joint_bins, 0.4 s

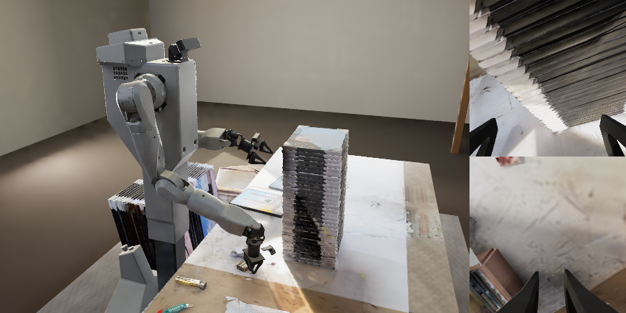R joints -9 8 -3 60 77 -45 63, 499 -129 13, -4 4 -100, 69 -72 -6, 22. L joints -30 16 -1 -133 -6 36 0, 443 258 419, 93 2 -38, -12 -93 -34, 89. Camera 984 -1643 1142, -33 88 -34, 94 35 0

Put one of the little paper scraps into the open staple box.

127 127 128 127 128 129 129 45 128 128 128 128 128 128 128 253
